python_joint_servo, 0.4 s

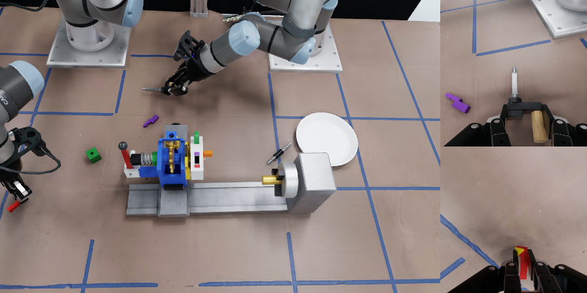R joints 73 -68 116 -152 -93 -158, 591 -431 36, 19 -12 -97, 63 77 3, 16. L joints -116 -109 -144 0 50 71, 233 -86 42, -9 -68 -73, -98 20 -7, 45. Camera 869 17 792, -49 6 -87, 2 100 5
right.servo_j([1.273, -1.183, 2.021, -2.653, -1.615, -2.758])
right.gripper.move(0.016)
left.servo_j([-2.031, -1.906, -2.506, -0.003, 0.867, 1.233])
left.gripper.move(0.045)

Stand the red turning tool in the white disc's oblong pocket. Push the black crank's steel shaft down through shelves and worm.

right.servo_j([1.258, -1.255, 2.022, -2.583, -1.554, -2.614])
right.gripper.move(0.000)
left.servo_j([-2.039, -1.781, -2.444, -0.207, 0.916, 1.101])
left.gripper.move(0.004)
